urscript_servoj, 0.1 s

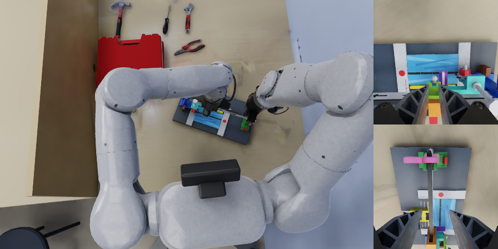R joints 56 -76 -96 -122 -77 -1 -20, 329 -213 174, 9 19 -98, -90 43 0, 33. L joints -11 -89 29 -83 4 -36 -56, 366 -82 138, -1 0 -100, 44 90 -1, 11. Camera 22 50 1057, 30 -3 -95, -10 -99 0
servoj([0.9779, -1.3260, -1.6765, -2.1367, -1.3467, -0.0120, -0.3564]) # right
rq_move(152) # right
servoj([-0.1963, -1.5610, 0.5134, -1.4559, 0.0708, -0.6210, -0.9754]) # left
rq_move(220) # left

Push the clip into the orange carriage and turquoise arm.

rq_move(150) # right
servoj([-0.1895, -1.5588, 0.5154, -1.4576, 0.0775, -0.6163, -0.9704]) # left
rq_move(255) # left
